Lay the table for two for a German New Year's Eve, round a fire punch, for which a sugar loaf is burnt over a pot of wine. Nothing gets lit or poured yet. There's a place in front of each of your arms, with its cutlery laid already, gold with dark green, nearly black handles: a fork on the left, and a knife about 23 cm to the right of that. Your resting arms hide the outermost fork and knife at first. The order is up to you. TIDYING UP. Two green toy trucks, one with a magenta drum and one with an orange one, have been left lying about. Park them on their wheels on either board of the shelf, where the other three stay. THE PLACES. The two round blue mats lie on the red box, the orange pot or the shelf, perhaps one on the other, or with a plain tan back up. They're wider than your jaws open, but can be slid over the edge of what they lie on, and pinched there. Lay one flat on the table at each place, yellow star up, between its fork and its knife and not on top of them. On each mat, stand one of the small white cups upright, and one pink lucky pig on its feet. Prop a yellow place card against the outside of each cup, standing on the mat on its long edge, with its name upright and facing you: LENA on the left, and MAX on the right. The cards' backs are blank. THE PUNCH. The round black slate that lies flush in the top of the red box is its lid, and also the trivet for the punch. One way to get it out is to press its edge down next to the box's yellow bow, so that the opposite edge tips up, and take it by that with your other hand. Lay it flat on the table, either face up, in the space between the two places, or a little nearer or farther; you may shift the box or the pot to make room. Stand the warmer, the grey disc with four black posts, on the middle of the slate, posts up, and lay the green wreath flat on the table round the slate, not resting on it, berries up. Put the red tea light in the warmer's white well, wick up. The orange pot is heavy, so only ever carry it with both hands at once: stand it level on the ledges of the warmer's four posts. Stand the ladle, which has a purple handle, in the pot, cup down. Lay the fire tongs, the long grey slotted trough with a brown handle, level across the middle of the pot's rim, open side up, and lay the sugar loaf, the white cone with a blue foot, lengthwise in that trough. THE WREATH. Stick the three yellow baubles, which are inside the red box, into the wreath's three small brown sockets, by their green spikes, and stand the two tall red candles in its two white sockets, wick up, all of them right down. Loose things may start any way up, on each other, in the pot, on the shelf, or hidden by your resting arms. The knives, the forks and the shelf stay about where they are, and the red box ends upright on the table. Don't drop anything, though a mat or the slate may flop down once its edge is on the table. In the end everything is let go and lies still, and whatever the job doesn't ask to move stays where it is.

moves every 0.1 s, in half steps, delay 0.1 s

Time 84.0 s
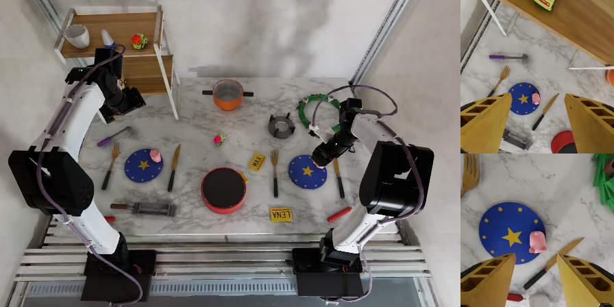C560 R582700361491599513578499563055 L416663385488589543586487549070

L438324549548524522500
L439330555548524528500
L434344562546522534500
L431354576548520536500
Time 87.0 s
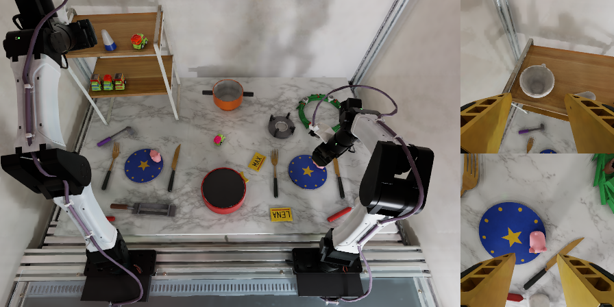C560 R582700361491599513578499563055 L391616411475549583596500529072

L500492485508516500505
L501468482516518501500
L505444481524520503500
L507438481528520504500
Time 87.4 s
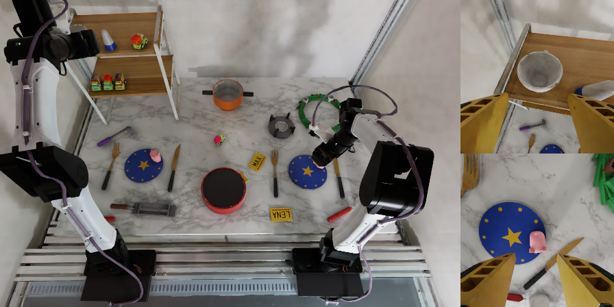C560 R582700361491599513578499563055 L389624410481554582597499523078

L507442481528522504500
L507450483527522506500
L504454485527524506500
L506454487527524506500
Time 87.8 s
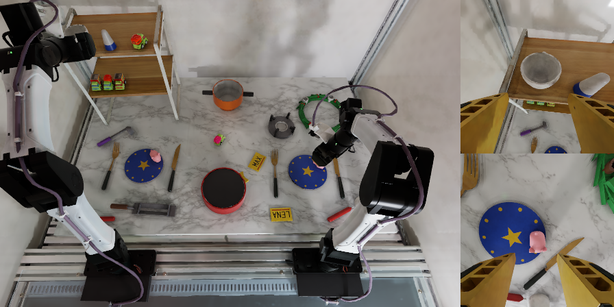C560 R582700361491599513578499563055 L388623408488549587599497515078

L507452490529526508500
L507450491531528509500
L510456503527522508500
L511460513525518507500
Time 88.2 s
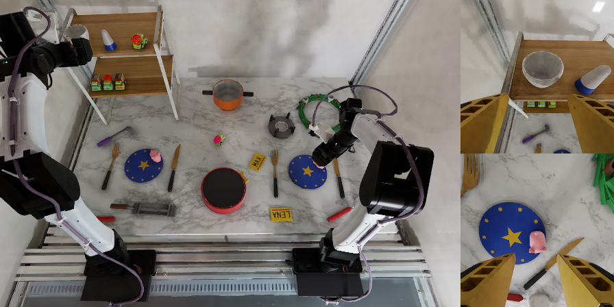C560 R582700361491599513578499563055 L387624408499543591600497503078

L511462512521512508500
L509472507515508506500
L505482504510504503500
L504486501508502502500
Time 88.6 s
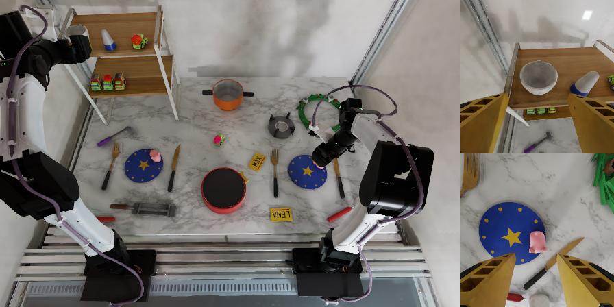C560 R582700361491599513578499563055 L388620409501537593600499499078

L504488501508502502500
L504488501506502502500
L504490499506502502500
L503488497
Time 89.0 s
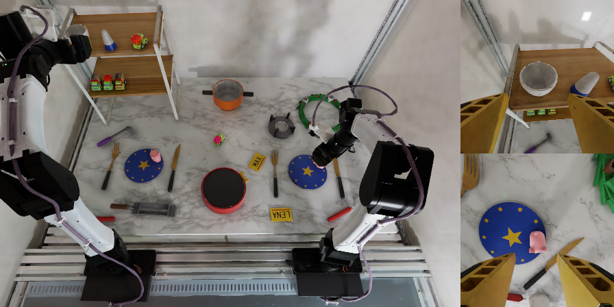C560 R582700361491599513578499563055 L388620410502536593600500498078

L503490497
L504488495
L502486494
L502488494
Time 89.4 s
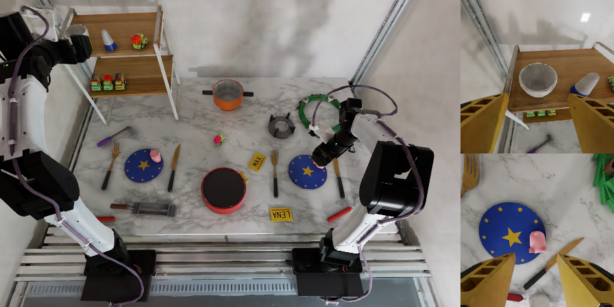C560 R582700361491599513578499563055 L388620410502535594600500498078

L502490494
L502490494
L501494496
hold
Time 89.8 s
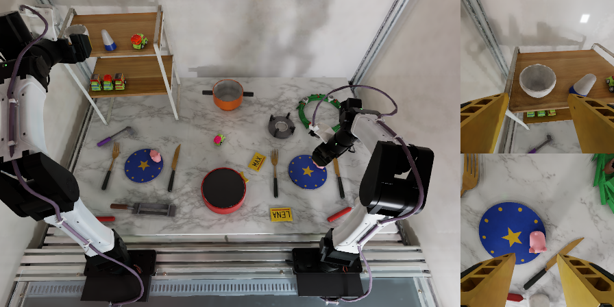C560 R582700361491599513578499563055 L388619410502534594600500498078

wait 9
L503502518
L507500535502498501500
L505506547
L498516558
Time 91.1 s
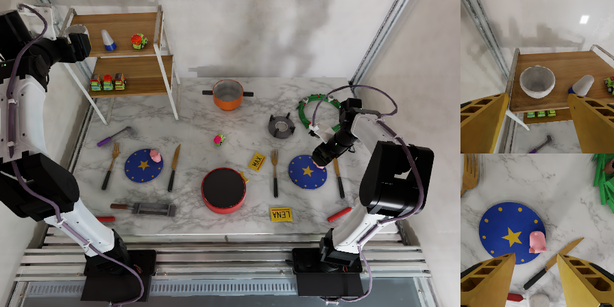C560 R582700361491599513578499563055 L388618410502533594600501498078

L498528560498496499500
L496532559497496497500
L496524551499494498500
L496518545
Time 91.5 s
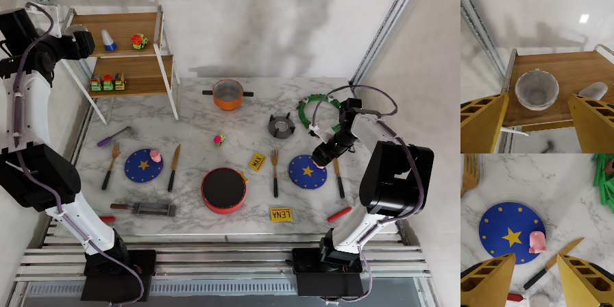C560 R582700361491599513578499563055 L388621417503534594600501497078

L498512535
L498506530
L499504527
L499504525
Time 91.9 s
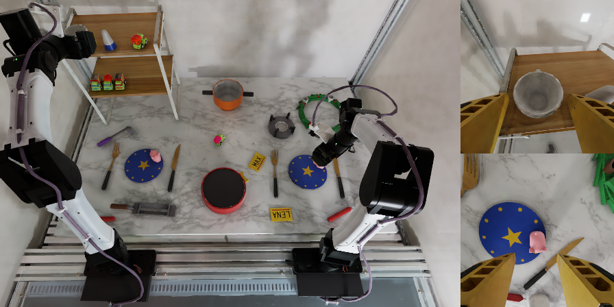C560 R582700361491599513578499563055 L388622418502534594600501497078

L499506525
L499508525
L498510520
L499508512
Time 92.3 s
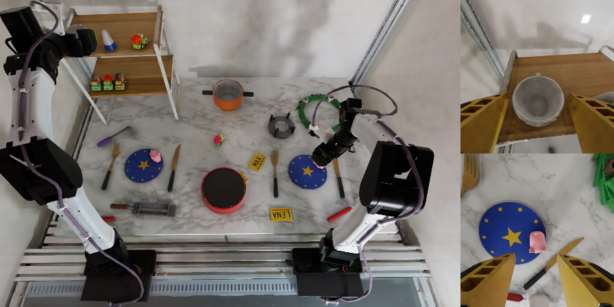C560 R582700361491599513578499563055 L388622420502533594600501498078

L497502503
hold
hold
hold
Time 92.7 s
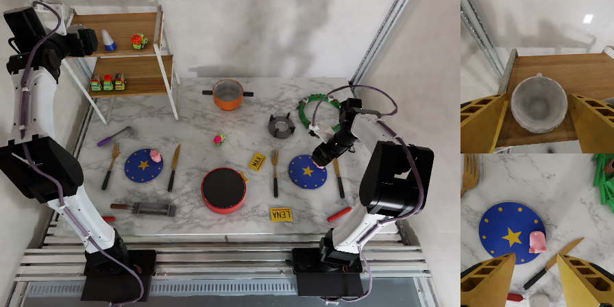C560 R582700361491599513578499563055 L388623421500534594600500500078

hold
L502500501498502499494
L502500501498502499494
L500500500498502499488
L501508498496502499488
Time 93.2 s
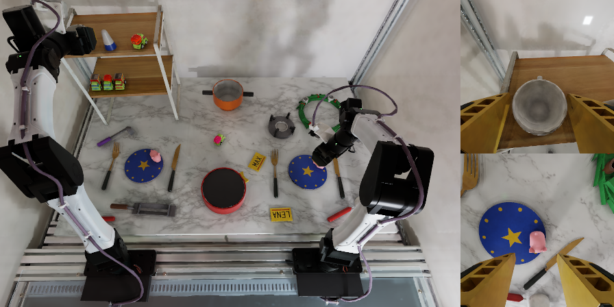C560 R582700361491599513578499563055 L387622421500532595600500500069

L501510498496500501488
L501512498496500501488
L501510498496500501488
L501510498496500499494
